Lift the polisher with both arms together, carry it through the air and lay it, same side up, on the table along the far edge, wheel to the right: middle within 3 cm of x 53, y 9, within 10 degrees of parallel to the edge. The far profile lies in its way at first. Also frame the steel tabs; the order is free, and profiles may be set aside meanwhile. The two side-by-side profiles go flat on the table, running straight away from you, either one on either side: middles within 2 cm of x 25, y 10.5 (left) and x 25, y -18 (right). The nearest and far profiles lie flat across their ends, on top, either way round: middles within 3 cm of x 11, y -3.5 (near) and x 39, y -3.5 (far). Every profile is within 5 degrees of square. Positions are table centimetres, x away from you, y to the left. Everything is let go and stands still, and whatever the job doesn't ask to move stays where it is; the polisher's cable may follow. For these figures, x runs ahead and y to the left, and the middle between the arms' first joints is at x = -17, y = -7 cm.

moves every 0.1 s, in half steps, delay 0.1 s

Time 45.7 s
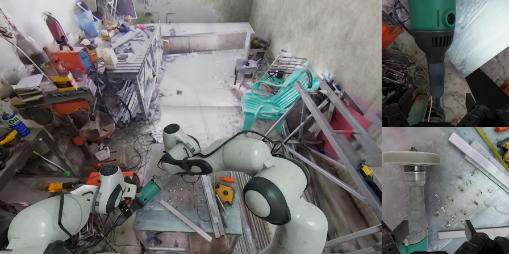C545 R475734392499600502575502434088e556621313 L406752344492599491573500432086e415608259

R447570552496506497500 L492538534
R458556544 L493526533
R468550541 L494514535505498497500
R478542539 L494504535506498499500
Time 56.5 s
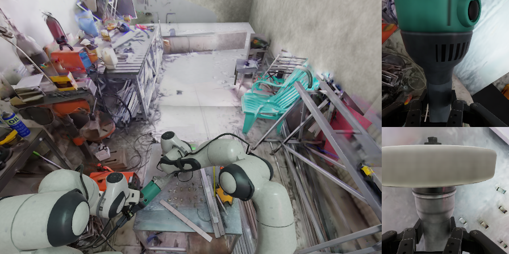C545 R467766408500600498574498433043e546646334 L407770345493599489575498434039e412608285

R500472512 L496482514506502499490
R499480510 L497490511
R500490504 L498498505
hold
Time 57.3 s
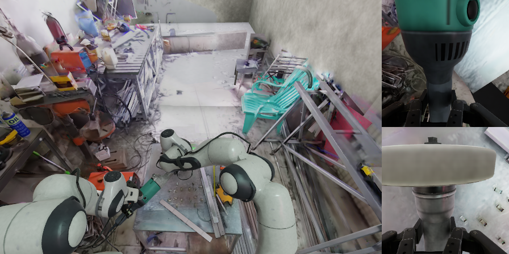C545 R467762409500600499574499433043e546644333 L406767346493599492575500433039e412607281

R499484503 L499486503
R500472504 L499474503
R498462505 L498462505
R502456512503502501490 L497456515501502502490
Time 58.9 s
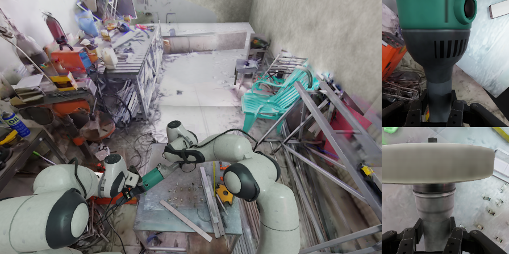C545 R478754418501600499559498419043e550642332 L405758368494600496559501419040e411608286

R512504546502518503490 L483516597494518506490
R512508546502520503490 L482516599494518506490
R510510543500518504490 L482514595494518506490
R511510549502520503490 L483516605496518505490
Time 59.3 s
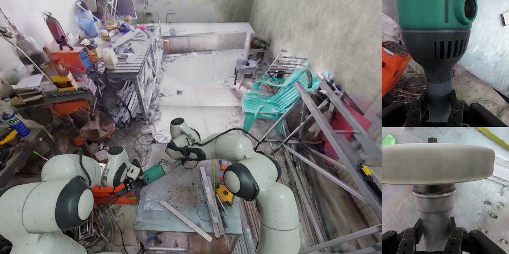C545 R482753422502600499550499413043e550642333 L404758380493600497550501414040e410611295

R512510551502520503490 L484516612496520505490
R511510553502522503490 L483518614496520505490
R511510553501522502490 L485518618496522505490
R512512555501522502490 L487520621494522506490
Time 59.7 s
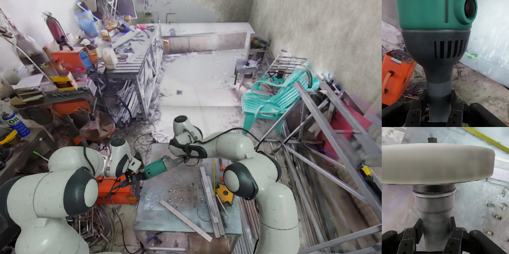C545 R486753427501600499540499409043e551644334 L404758393493600498541501409040e409614304

R511512553501522502490 L489520620494522506490
R511514553501522502490 L489522620496522505490
R510514551501522502490 L492524621497522506490
R508514551503522501490 L493524618497520506490
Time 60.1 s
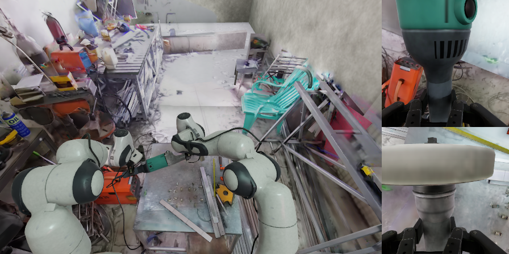C545 R489753432500600499529499404043e551646336 L404757408493600498530501405040e408619313

R507514549503522501490 L493524618497522506490
R507514549502522499490 L494526620496522505490
R507514549502522499490 L495526619496522505490
R505516550502522499490 L496528621497522506490
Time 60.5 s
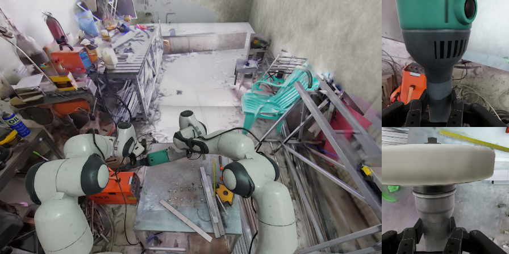C545 R492753436500600499518499402043e551649337 L405757422492600499519501402040e408625322

R505516550502522499490 L496528621497522506490
R502518545502520499490 L496530608497518506490
R501522543502518499490 L498534604497518506490
R500524541502518499490 L497538602497518506490
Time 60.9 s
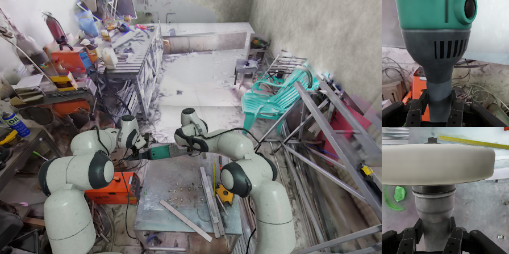C545 R494752441500600499508499400043e550652339 L406757436492600500508501400040e407632330

R497538536502516499490 L496552587497514506490
R495550532502512499490 L494564572497512506490
R491562525502506499490 L491576551497506506490
R490566519 L489582534497502506490
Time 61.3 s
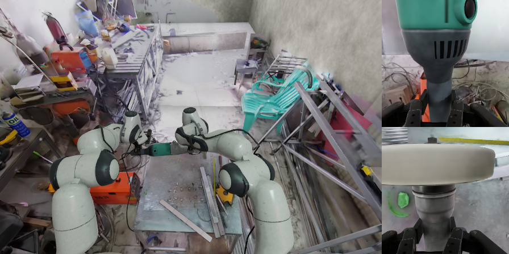C545 R496755444500600499500499400043e549656340 L408759446492600501500501400040e407639336

R487556518 L488570523
R486546517 L487560521
R486538519 L487552521
R487534521506500499490 L487548521
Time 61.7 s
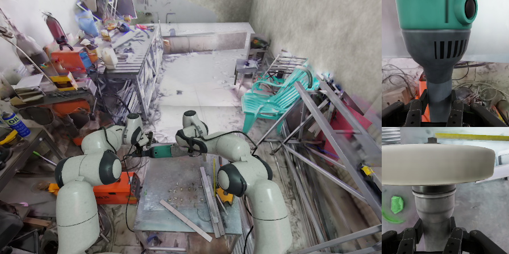C545 R496761443500600497498497400043e548659342 L408765447492600499499499400040e407644339

R488534520506498499490 L487548521
R488538520506498499490 L487552521
R488540520506498499490 L486554519
R488542520506498499490 L486556519
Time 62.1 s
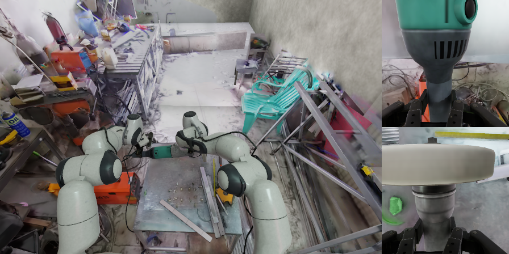C545 R496763444500600497498497400043e548660342 L408767447492600499499499400040e407645340

R488544520506498499490 L486556519
R488538520506498499490 L486550519
R488532520506498499490 L487544518
R488526520506498499490 L487538518
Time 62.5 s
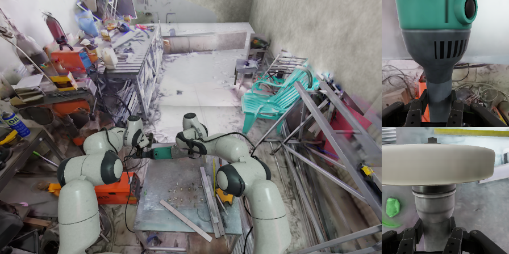C545 R496765444500600497498497400043e548662342 L408770447492600499499499400040e407647341

R488522520506498499490 L487536518
R489518517506498499490 L488534516
R490518515 L489534513
R492518511 L491534509
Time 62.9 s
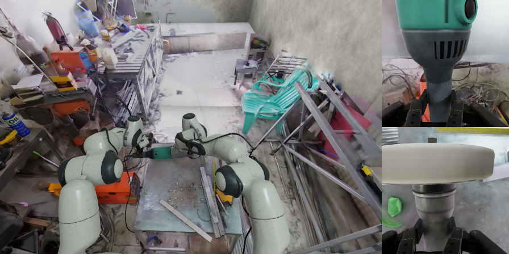C545 R495766445501600498498498400043e546663342 L407771449491600500499500400039e407647342

R496516509 L495528507
R497516504 L497528502
R500516500 L499528498
R501516497 L500528496
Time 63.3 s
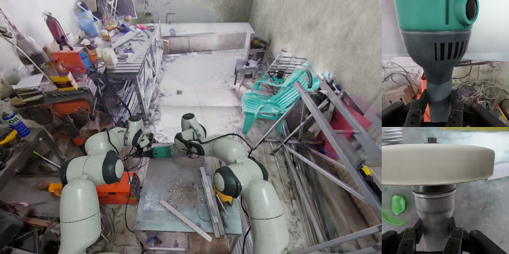C545 R494766446501600500498500400043e545664343 L406771450489599501499500400039e407649342

R501516497 L500528496
R501516497 L500528496
R501516497 L500528496
R501516497498498501537 L500526496499498498540
R501514497498498501537 L500526496499498498540
R501492497500492500537 L500506496499498498540
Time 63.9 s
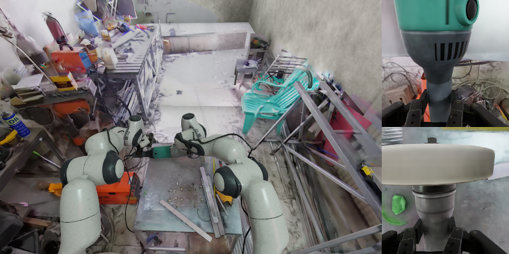C545 R494766447500600500498500400046e545664342 L406771450489599500499500400043e407649343

R502472492497486499531 L500488496499498498534
R508448473494478497519 L502450495499500498522
R512428456490472494507 L502420492497500499510
R518432429487464493500 L504402482
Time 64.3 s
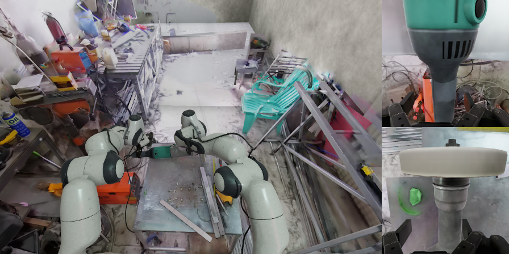C545 R493758452498600506504506400080e545662342 L406769453489599502500502400082e407649343

R521444406484460493500 L507396476494500497500
R527474380483454494500 L510414474495502496500
R536500359482448492500 L513436470494502494500
R543518346483446494500 L513466470494502494500
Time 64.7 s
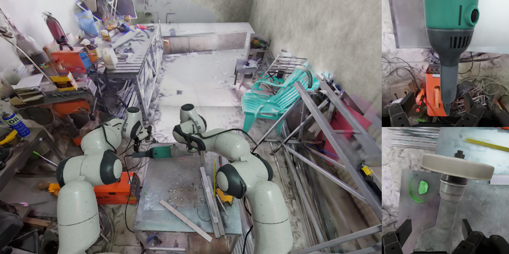C545 R492746449499600507523507403080e547652338 L405755454487599502501502400081e407645340

R546526340485446494500 L514486467493502492500
R542528362485462494500 L515498469493502492500
R540526382487472493500 L515500469493502492500
R540526379487470493500 L515500469493502492500
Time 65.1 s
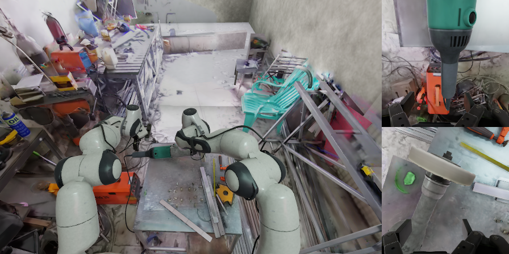C545 R495746437498600505544506410080e552641333 L404752454486599502501503400081e407643339

R541528368488462495500 L515500469493502492500
R542530365488462495500 L514500472493502492500
R550530355488458495500 L510498476496504493500
R554530351489452492500 L505496481
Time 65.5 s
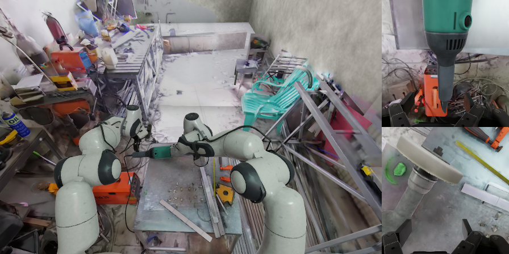C545 R497747427498600505557505418080e556634328 L406753452488599500501500400081e407643339

R560532345489448492492 L502494487
R552528371490460494492 L502496495
R555530369490460494492
R545526391490470494500 L500502504
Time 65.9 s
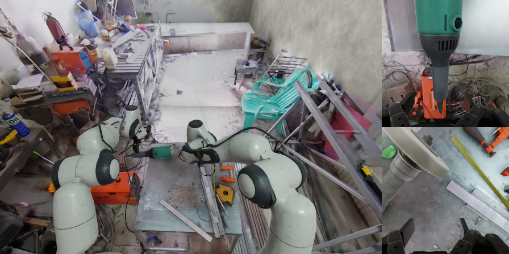C545 R501749416498600505574504433073e559628321 L406752449490599499500499400081e407641337

R550530381490466494495 L499504507
R554534371490460494495 L500504509
R553532377490464494495 L500504509
R560534369490460494495 L499504507
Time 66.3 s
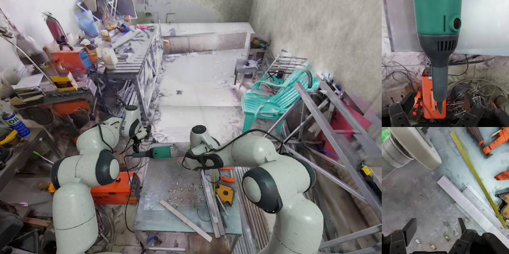C545 R505751408498600504584504446067e561623317 L406752449490599499499499400081e407640337

R563534362490458494500 L499504507
R557530372490462494500 L498504505
R563530367492460493495 L500504504
R565532361492456493500 L499504503
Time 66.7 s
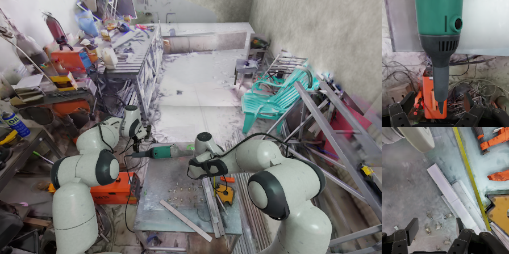C545 R510754398497600504593504463062e563619311 L406752450490600500499500400081e407640337

R558528374491464491500 L499504503
R558530374492460490495 L499504503
R557532377492454490500 L499502503
R558540369493452492494
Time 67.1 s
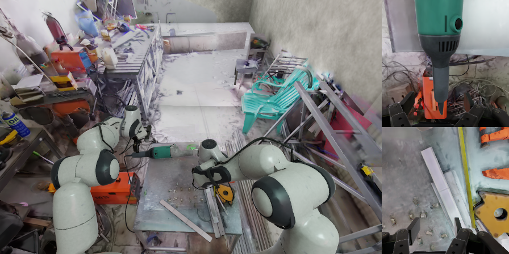C545 R514756388497600503598504482056e563616305 L407752450490600500499500400081e407641337

R559546364493456492500 L497498504
R556540378492468490500 L497498504
R552540384492474490500 L497498504
R546538394491478491500 L499498503
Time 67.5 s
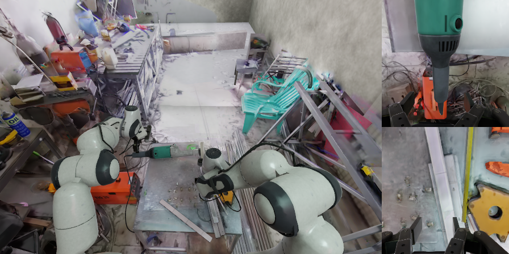C545 R518760379496600504600503501052e563614301 L406752450490600500499500400081e407641337

R543536401491480491500
R542534406492484493500
R538532412493486492500
R538526420493488492500
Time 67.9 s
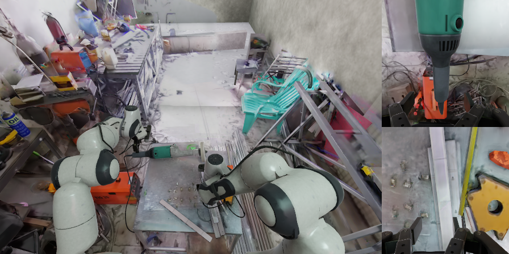C545 R520764373496600503600503509052e563614300 L406752450490600500499500400081e407641337

R537524422492488490500
R537522427492488490500
R537522427492488490500
R539524426494488490500
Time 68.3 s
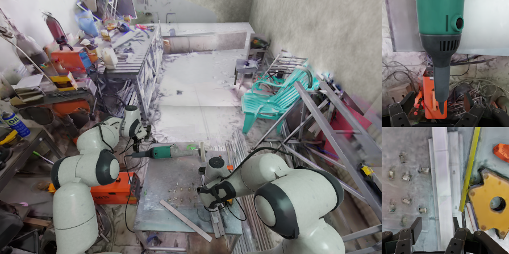C545 R520766370496600503599504513052e563614300 L406752450490600500499500400081e407641337

R538524429494488490500
R538522433494490490500
R538518437494492490500
R536516441492492490500
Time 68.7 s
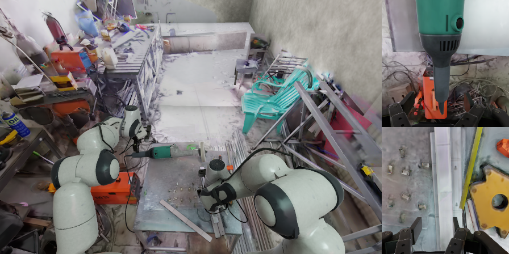C545 R521767368496600503599504515052e563614300 L406752450490600500499500400081e407641337

R537514443492492490500
R537514443492494490500
R533512448494494490500
R525508459495496491500
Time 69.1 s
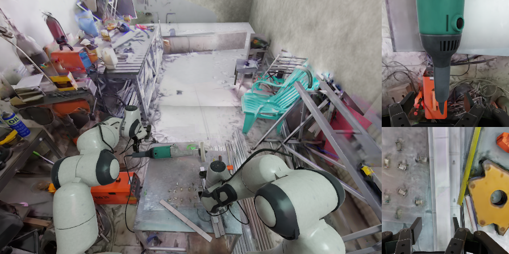C545 R523768365497600501599503517052e563613299 L406752450490600500499500400081e407641337

R515502473497498495500
R507498487
hold
R497500502
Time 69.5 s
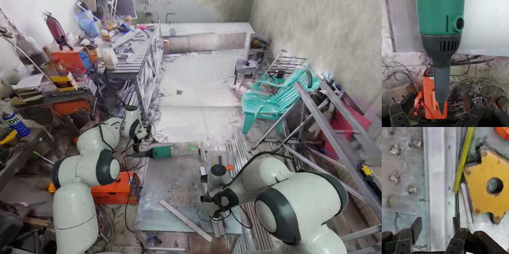C545 R526769360500600500598500519052e563612297 L406752450490600500499500400081e407641337

R495502503
R495502503
R495502503
R495502503
R495502503
R495502503
R495502503
R494504501
R494504501
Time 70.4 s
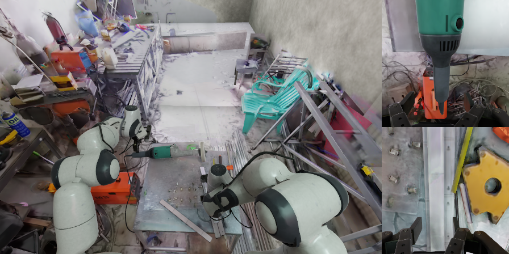C545 R526768361500600501598500518052e562612296 L406752450490600500499500400081e407641337

R496504500
R495504498
R495504498
R495504498
R496504500
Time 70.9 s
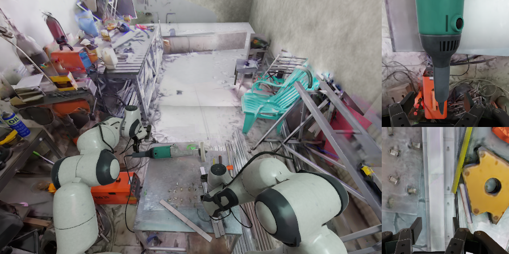C545 R526768361500600500598500518052e563612296 L406752450490600500499500400081e407641337

R496504500
hold
hold
hold
